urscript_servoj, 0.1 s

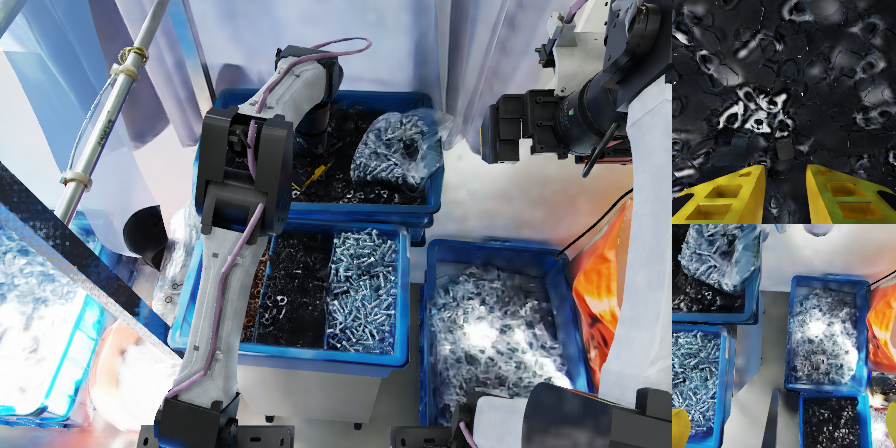R joints -13 76 98 -83 -5 -12, 272 -219 324, 48 -2 -88, 0 -100 2, 94. L joints -15 146 128 -75 -5 -62, 465 63 27, -2 9 -100, 73 -67 -8, 22. Camera -87 9 710, 55 0 -83, 0 -100 0
servoj([-0.2255, 1.3309, 1.7138, -1.4550, -0.0892, -0.2121]) # right
rq_move(0) # right
servoj([-0.2553, 2.5402, 2.2363, -1.3149, -0.0810, -1.0815]) # left
rq_move(197) # left

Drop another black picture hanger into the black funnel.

servoj([-0.2537, 2.5384, 2.2098, -1.2863, -0.0817, -1.0822]) # left
rq_move(199) # left
